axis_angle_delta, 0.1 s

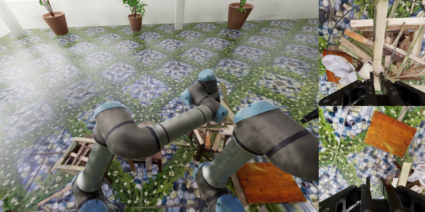R 359 -764 531, 16 7 -99, -35 94 1, 24. L 479 -359 449, -5 -38 -92, 99 12 -11, 16. Camera -84 -8 1150, 69 0 -73, -3 -100 -3

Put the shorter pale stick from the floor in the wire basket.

right position: 0.0 0.0 0.0; rotation: -0.73 -0.22 -0.64 0.1; gripper: 2.5
left position: -2.7 -2.7 -5.4; rotation: -0.21 -0.01 -0.98 6.6; gripper: 0.0
